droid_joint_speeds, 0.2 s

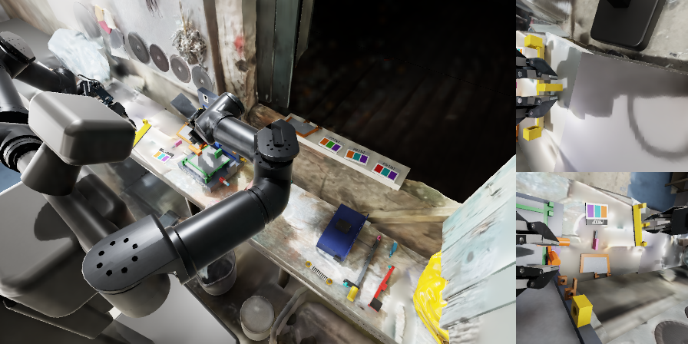R joints -88 -13 94 -97 -68 44 5, 431 181 134, 19 64 -75, 97 -1 24, 28. L joints 40 109 -21 -76 -119 31 45, 337 526 24, 22 -50 -84, 92 39 1, 22. Camera 12 -461 824, 48 41 -77, 65 -76 0

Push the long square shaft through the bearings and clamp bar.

[0.00, 0.00, 0.00, 0.00, 0.00, 0.00, 0.00, 0.73, 0.03, -0.04, 0.04, 0.03, -0.02, 0.03, 0.01, 1.00]
